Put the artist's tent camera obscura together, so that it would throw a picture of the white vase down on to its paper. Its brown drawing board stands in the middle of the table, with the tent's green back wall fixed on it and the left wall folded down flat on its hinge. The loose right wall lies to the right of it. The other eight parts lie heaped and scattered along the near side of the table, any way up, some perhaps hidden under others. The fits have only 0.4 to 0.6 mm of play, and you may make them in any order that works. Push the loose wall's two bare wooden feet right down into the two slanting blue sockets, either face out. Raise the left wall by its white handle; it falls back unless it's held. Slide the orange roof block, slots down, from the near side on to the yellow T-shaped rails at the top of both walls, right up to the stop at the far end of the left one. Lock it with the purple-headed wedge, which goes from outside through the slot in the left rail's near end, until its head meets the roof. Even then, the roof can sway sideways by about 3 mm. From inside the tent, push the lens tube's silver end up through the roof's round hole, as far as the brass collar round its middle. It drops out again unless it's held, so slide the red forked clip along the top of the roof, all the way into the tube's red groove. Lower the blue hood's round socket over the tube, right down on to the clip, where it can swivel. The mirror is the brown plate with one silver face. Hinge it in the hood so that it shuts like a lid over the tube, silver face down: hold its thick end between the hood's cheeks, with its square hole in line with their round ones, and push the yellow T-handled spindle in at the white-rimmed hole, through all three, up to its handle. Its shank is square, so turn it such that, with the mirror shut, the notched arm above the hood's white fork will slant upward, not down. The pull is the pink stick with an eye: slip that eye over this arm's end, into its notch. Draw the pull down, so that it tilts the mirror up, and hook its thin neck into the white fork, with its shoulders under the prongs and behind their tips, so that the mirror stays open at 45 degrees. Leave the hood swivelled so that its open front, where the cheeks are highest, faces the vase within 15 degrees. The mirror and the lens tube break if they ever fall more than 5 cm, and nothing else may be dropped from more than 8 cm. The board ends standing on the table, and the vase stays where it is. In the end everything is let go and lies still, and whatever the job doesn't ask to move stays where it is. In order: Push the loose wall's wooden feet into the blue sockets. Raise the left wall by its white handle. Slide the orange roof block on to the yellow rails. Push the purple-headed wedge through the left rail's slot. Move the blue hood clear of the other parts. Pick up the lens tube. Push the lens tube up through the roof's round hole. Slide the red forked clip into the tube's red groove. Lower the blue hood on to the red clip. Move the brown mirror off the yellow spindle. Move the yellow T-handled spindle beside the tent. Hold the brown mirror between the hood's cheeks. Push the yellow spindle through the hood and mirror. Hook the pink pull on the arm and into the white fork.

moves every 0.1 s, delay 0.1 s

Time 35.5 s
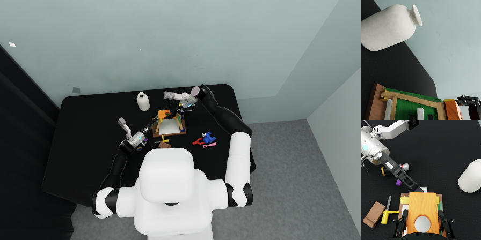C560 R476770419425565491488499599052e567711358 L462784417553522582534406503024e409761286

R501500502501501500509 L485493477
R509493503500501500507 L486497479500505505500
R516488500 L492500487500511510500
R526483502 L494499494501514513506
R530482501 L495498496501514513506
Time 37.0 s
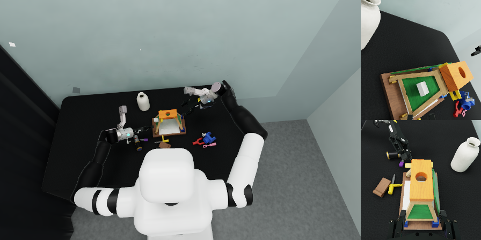C560 R502763422424565493489498599060e580705354 L455784405571549550566429476030e389747297

R499502498 L497502495501515513500e485474524
R500502499 L495503496501514514500e485472524
R500502499 L494504495502515514500
L495504495501515513500
L496504495501514513500
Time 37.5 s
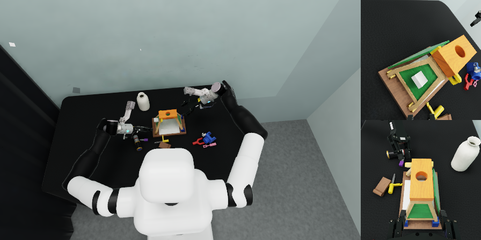C560 R503764422425565493489498599060e580705354 L454786401567567530572448454030e383735309

Re498494502 L496503495501514513500
Re498493502 L497503494501515513500e497473523
L496503495501515514500e499471524
L494503497501515514500
L496503496501514513500
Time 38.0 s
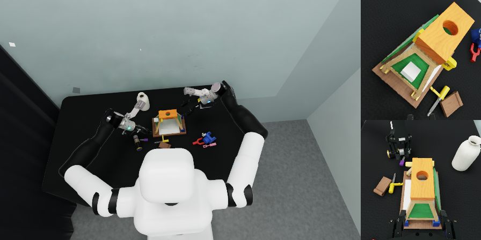C560 R503764422425566493489499599060e580704354 L452789398556582515568466435030e382724320

L497504496501514513500
L498504495501515513500
L498503496501515513500e509475522
L498503496501515513500e511474521
Re498494502 L496503497501515514500
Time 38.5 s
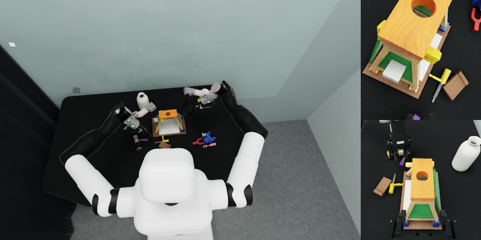C560 R502764422425566493489499599060e580703354 L450791396538593504555481419030e386714330

Re498493502 L497503497501515514500
L498503497501515513500
L498503496500515513500
L498502497500515513500
L499502498501515514500
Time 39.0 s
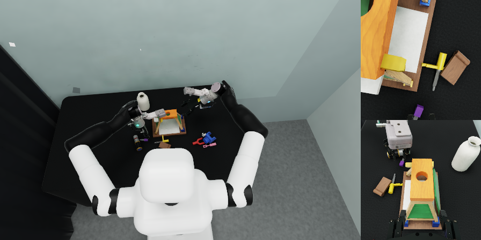C560 R502764422425566493489499599060e580702354 L449793394515599497534492406030e393705339

L498502498501515514500
L499502497501515513500
L498501498501514513500
L499501498501515513500e527478514
Re497494502 L499500499500515513500e530477513
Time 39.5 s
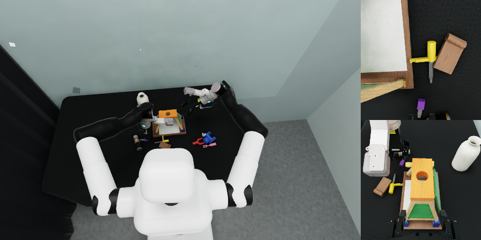C560 R502764422425566493489499599060e580702355 L448794393490600498510499401030e403698346

Re497494502 L497499501501515514500
L498499501501509509500
L500500499500503503500
hold
hold
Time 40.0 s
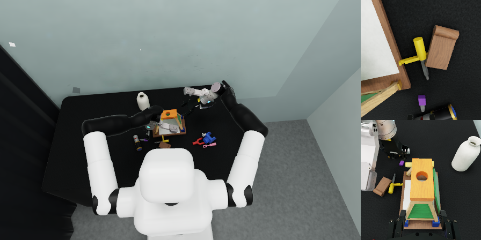C560 R502764422425566493489499599060e579700355 L447794393476597501494500400030e412691350

hold
hold
hold
hold
hold
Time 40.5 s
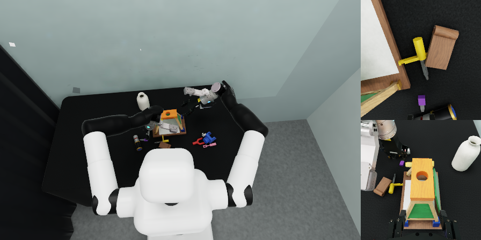C560 R503764422425566493489499599060e579700355 L447794393476597501494500400030e412692350

L497510500
L495520499
L493527498
L493528499
L493524499
L495519499
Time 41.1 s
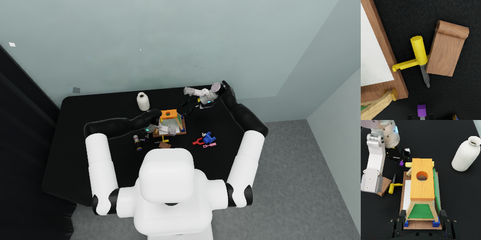C560 R502764422425565493489499599060e579700355 L445804393476597501494500400030e412697350

L498510500500500500470e504503501
L499504500500500500470
L500500501500500501481
L500500501500500500485
L501500500500500500485
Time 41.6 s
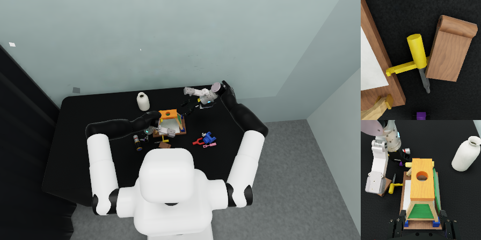C560 R502764422425565493489499599060e579700355 L444808393475597501494499400016e413699350

L501499500500500500485
L504495500
L507490500
L510484501
L513480502
L516475502
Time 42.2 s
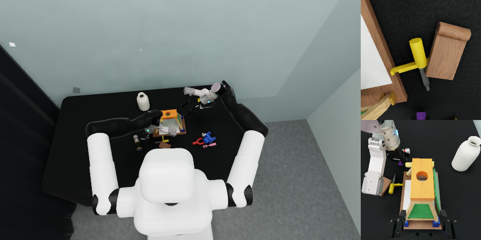C560 R502764422425565493489499599060e579700355 L446804393475597500494499400016e414697351

L518471502
L512481502
L505493502
hold
hold
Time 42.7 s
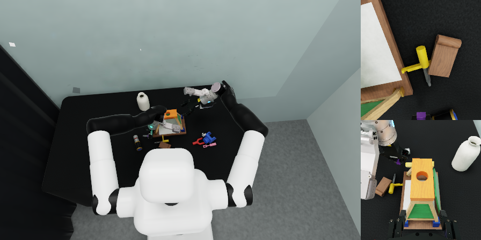C560 R502764422425565493489499599060e579700355 L451795394475597501494499400016e416691351

L499491503502507498490
L498482508504514496490
L495466516504516494490
L494456520502516492490
L495453523500514492490
L498454522498513493490
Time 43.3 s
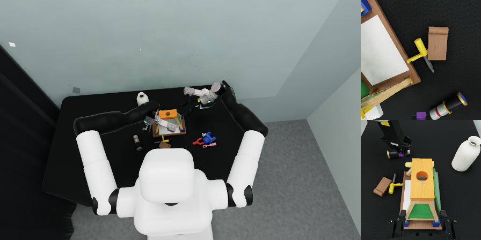C560 R502764422425565493489499599060e579700355 L450782399486599508470504405015e408682348

L502464520497510494490e501478495
L503472518497508496490e508481498
L501485510497528500490
L499494504498548503490
L497500500498555504490
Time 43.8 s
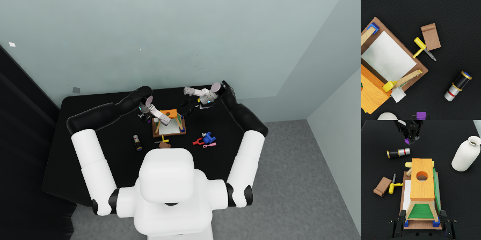C560 R502764422425565493489499599060e579700355 L451769406495600505437501423015e407674345

L499500500497555503490
L499500500497554503490
L498500500497554503490
L498500499497554504490
L500500499497554503490
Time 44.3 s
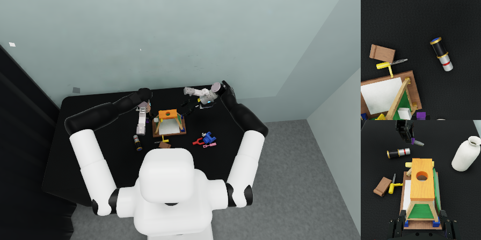C560 R502764422425565493489499599060e579700355 L450769407494600506401493514015e406673345

L502501498496554502490
L502502497495557503490
L497500495494568506490e522466498
L492499491493580510490e525462497
L492496488490573510490e528469500
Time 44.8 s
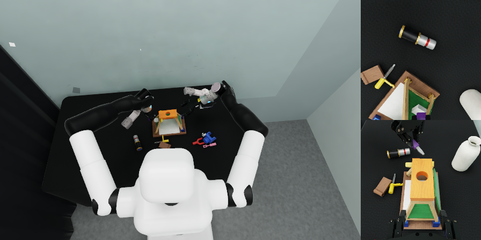C560 R502764422425565493489499599060e579700355 L455769411500599513429491570015e406675345

L489495482486563512490e527479503
L486494481485548513490e525489505
L491496483487532511490e519498506
L495499493493514507490
L504503500498503501490
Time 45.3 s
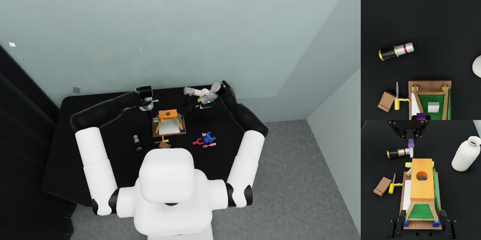C560 R502764422425565493489499599060e579700355 L455767408497600501484498599016e414669346

L508503501
L508503501
L508503500
L505502500
L502500500e499506502
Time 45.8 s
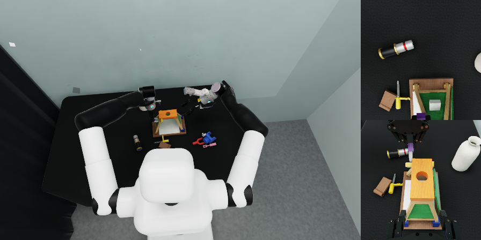C560 R502764422425565493489499599060e579700355 L458768409496600500486499599016e416671348

Le498505501
hold
hold
hold
L501501500499501500490
L502502500498502501490
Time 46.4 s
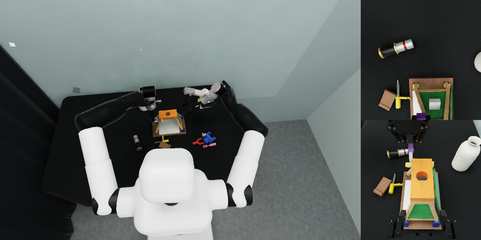C560 R502764422425565493489499599060e579700355 L459768409497600500486499599016e416672348

L502502501
L502502501
L501501501
L501501500
L501501500
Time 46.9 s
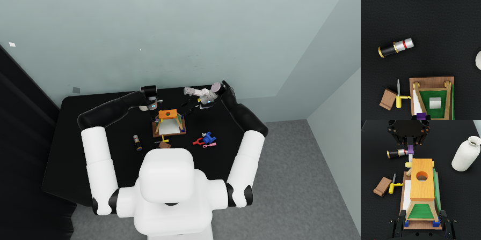C560 R502764422425565493489499599060e579700355 L460769409496600499487500599016e418672349

L502501500
L502501500
L502501500
L503502501
L505503501
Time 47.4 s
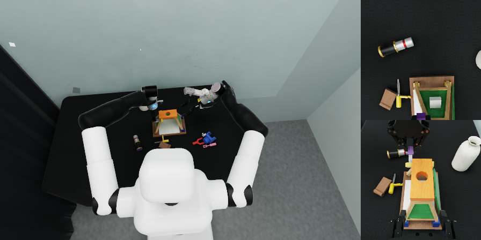C560 R502764422425565493489499599060e579700355 L460769409496600499487500599016e418673349

L506503500
L506503500
L506503500
L506503500
L507503500
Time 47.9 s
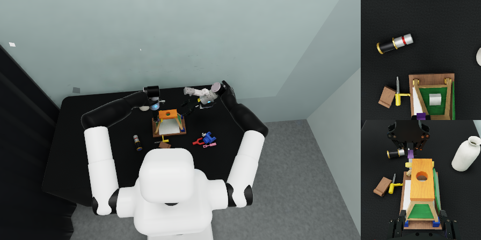C560 R502764422425565493489499599060e579700355 L463770409496600499487500599016e420674350

L507503500
L504502500
L500500500
hold
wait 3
R504502498503496493460 L500500500500500500514
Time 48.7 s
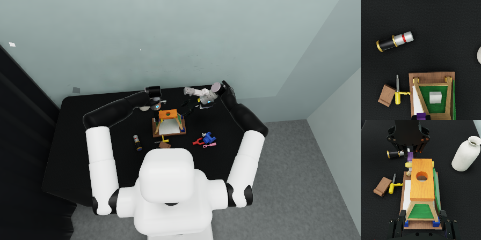C560 R502764422425565493489499599060e579699355 L464771409496600499487501599016e421674350

R507504496505492486460 L500500500500500500509
R513506491506491484472 L501492500500500500507
R519511488506491483490 L501485500
R527515485506492484500 L501478501
R529515484506492485500 L501476501
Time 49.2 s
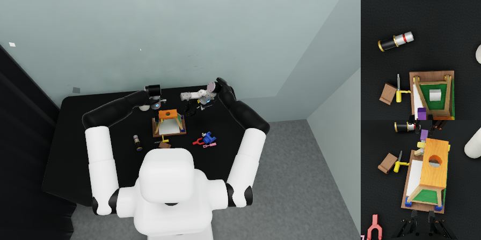C560 R509769418444582491475493597021e579693355 L464767409496600499487501599024e421673350

R521511488503495490500 L501483501
R520511488503495491500 L500492501
R526515486505494488500
R525513486504495489500e508485493
R524512486503495489500e507485494
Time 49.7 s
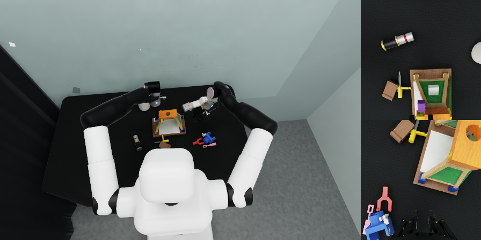C560 R521776412463593494463491593020e584688352 L465762410496600499487500599024e421670349

R529515485504494487500
R524514486504495490500
R522512486504495490500
R523512487504494489500
R520511487503495490500
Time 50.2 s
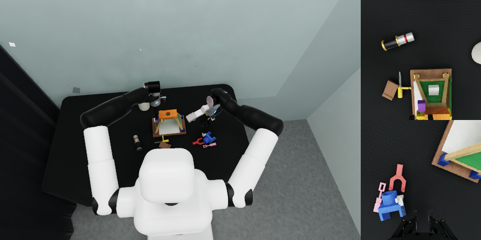C560 R534782406483598499452492588020e588683349 L465762410496600499487501599024e421669349

R512506492502497494500
R510505494502497494500e507505497
R511506495503497493500e507507497
R508507492501497494500
R506505493501497495500
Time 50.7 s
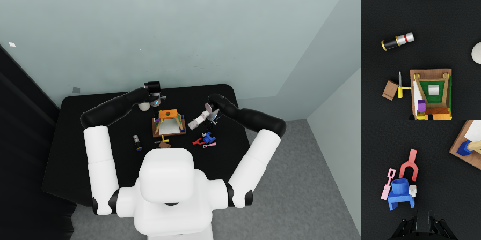C560 R541786403496600504446494584020e590682347 L465762410496600499487501599024e421669349

R507504495501497495500
R505503496501498497500
R505503497503497494500e501503500
R506503497504495490500e498502502
R504504494503494489500
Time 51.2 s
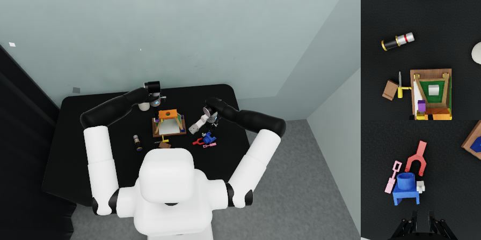C560 R544787403504600508442496581020e590682347 L465762410496600499487501599024e421669349

R501503495502496494500
R500501497
hold
hold
hold
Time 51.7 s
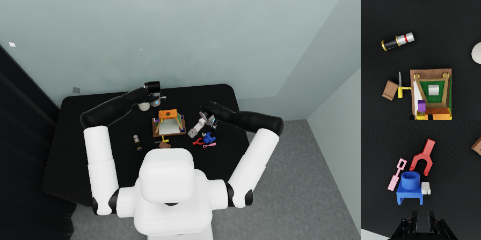C560 R545788401513599512437499578020e588682349 L465762410496600499487501599024e421669349

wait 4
R502511500499501500500
R504521500
R504528500
R503528500
R503524500e499521504
R502520500e501521502
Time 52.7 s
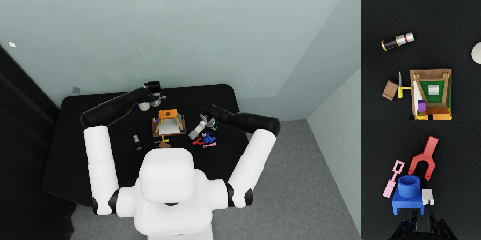C560 R547798402513598511438499578020e587687350 L465762410496600499487501599024e421669349

R500512499499501500480
R499504498499501500480
R499500499500500500490
R498500500500500500495
R499500500500500500495
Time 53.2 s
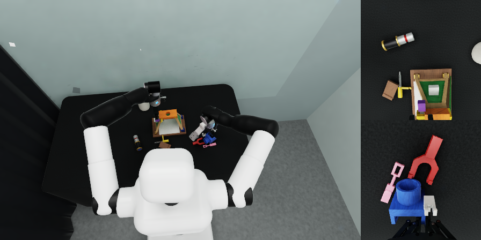C560 R547802402513599511438500579006e587691350 L465762410496600499487501599024e421669349

R499500500500500500495
R501496502
R503491504
R506483508
R508479510
R510474513
R512471514
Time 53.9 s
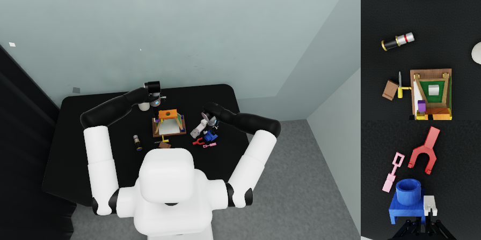C560 R549795404514599510438500578006e588689350 L465762410496600499487501599024e421669349

R508480511
R503492505
hold
hold
R501500501500492500495
R501501502500483500495
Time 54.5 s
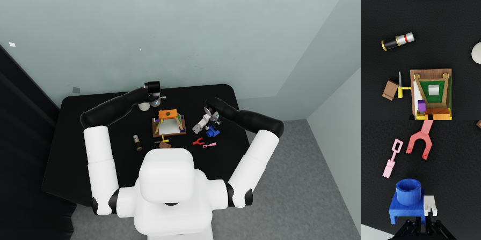C560 R552789408513598511437500577006e590686348 L465762410496600499487501599024e421669349

R502502503500480500495
R502502504499481500495
R503502506500481500495
R504503508500481500495
R504504507500481500495e505509498
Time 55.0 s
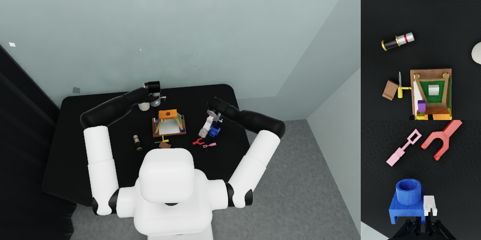C560 R552790410508599515413500550006e590685348 L465762410496600499487501599024e421669349

R505505508500481500495e505511498
R502507507499482501495
R503506508500482501495
R502506508500481500495
R503507506499481500495
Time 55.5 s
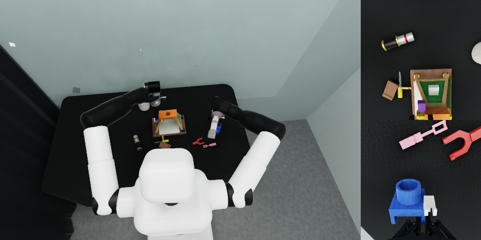C560 R553792414502599517401499517006e591688347 L465762410496600499487501599024e421669349

R502508505499481500495
R503508504500481500495e501510500
R501510502500482500495e502511500
R500511501499484501495
R500508500499491501495
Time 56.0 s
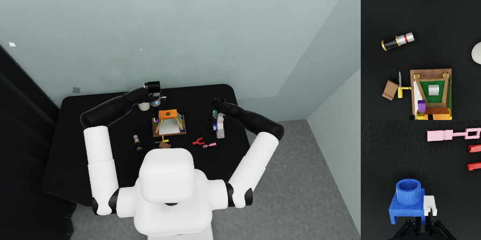C560 R554796417497599517401500485006e591691348 L465762410496600499487501599024e421669349

R500507500
R499507500
R499508500
R499508500
R500508499
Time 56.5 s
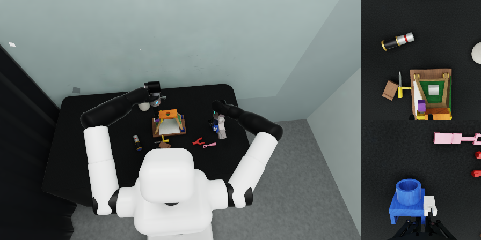C560 R554800417495599516403499477006e591693349 L465762410496600499487501599024e421669349

R500507499
R500504500
hold
hold
hold
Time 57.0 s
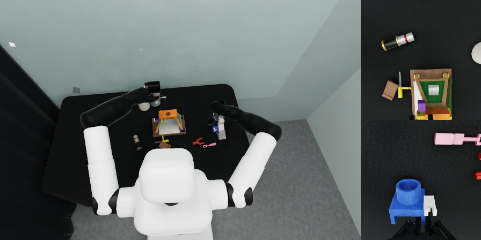C560 R554801417495599516403499477006e590694349 L465762410496600499487501599024e421669349

hold
R500500499500500499514 L499498496499492501518
R500500499500500499509 L498497493499484501518
R499499500500500500507 L497495489499481500513
L494495485498481500500
L491495483498481500500
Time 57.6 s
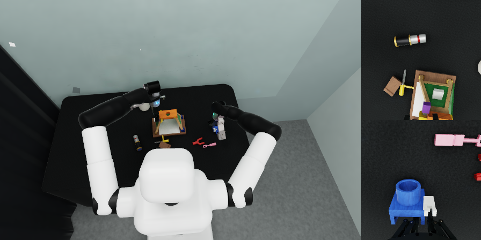C560 R554802417496599516403499477015e590694349 L463761406495600496465502594041e419669348

L489496481498481500500
L487499480498481500500e491481490
L484500480498481501500e500470487
L477502483499481503500
L474504484499480504500
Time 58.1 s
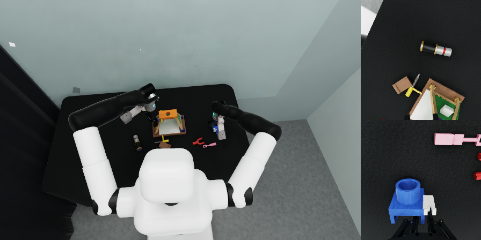C560 R554801417496599516403499477015e590694349 L459760396498600491436506576042e414663344

L475509484499480502500e492486490
L476511486499481502500
L474514488498481502500
L474516491498481502500
L474520494498481503500e487507499
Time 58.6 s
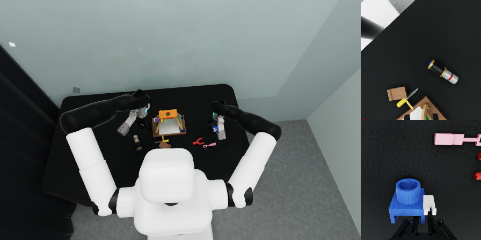C560 R554801417496599516403499477015e590694349 L449765389500599487413507549042e411657339

L475522495499481502500e481515501
L480526496498481500500
L479527498497481501500
L479528502498480501500e484524505
L480528504498480501500e484526504
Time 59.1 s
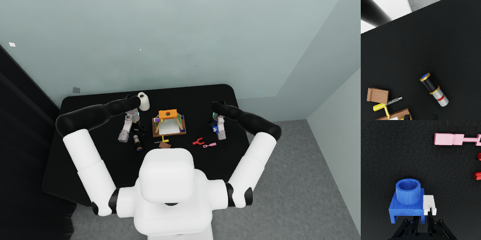C560 R554801417496599516403499477015e590694349 L438776387502599485402505517042e405663340

L485526504498481500500
L488523505498484500500
L488518504498488501500
L490515504499489501500e487522501
L493512503499489501500e485523499
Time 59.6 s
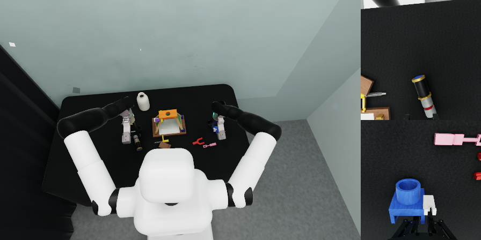C560 R554801417496599516403499477015e590694349 L431786390505598483401504489042e401672342

L497511502499490499500
L498509503499492499500
L497507502499494500500
L496507502499492501500e489519498
L497507502498489501500e486523497
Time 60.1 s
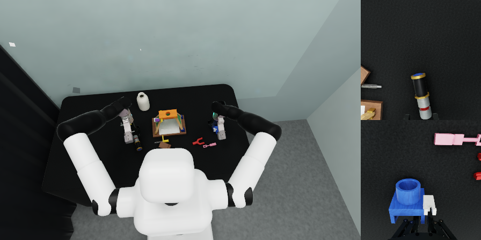C560 R554801417496599516403499477015e590694349 L429790392507598483403503475042e398678342

L500508502498487499500
L500506502499491500500
L498503500500496500500
Le494508497
Le495508497
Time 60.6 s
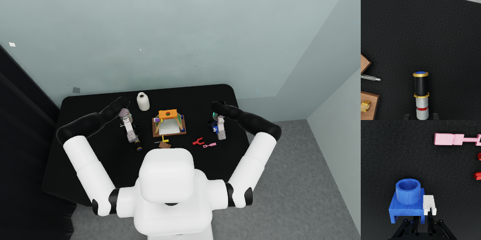C560 R554801417496599516403499477015e590694349 L428792393509598483408502462042e395684341

L500502499
hold
hold
hold
hold
hold
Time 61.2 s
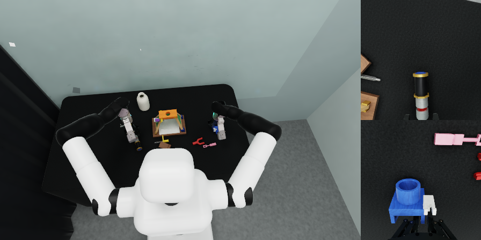C560 R554801417496599516403499477015e590694349 L428793392510598483408503462042e394686340

hold
hold
L501510498500501501500
L501520497
L504526494
L503528494499501500500e500525501
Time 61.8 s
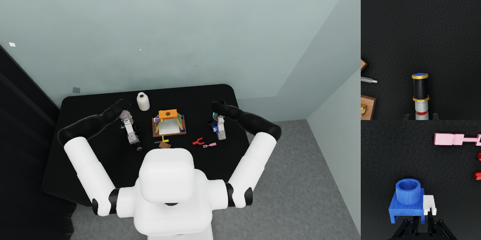C560 R554801417496599516403499477015e590694349 L428796392509598483407502462042e394688341

L502524494e499524500
L504519495
L502510498499500500460
L502503499500500500460
L502500499500500500471
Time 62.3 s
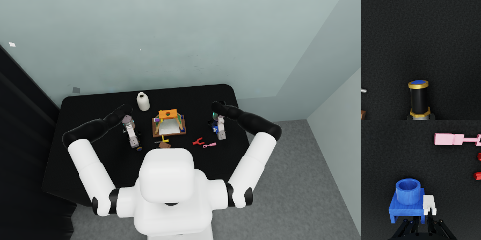C560 R554801417496599516403499477015e590694349 L429806390508598482407501463029e394696342

L501500499500500500473
L501500500500500500473
L501500500500500500473
L501491500
L501483500
L500469502
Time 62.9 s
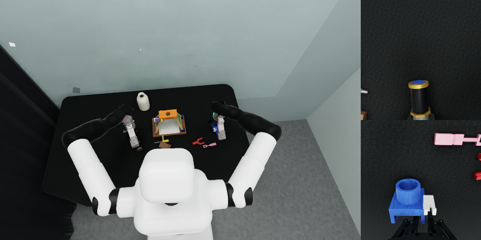C560 R554801417496599516403499477015e590694349 L429804390508598482407501463028e394695341

L500461502
L501473504e492490494
L501489503e496499497
L500499500
hold
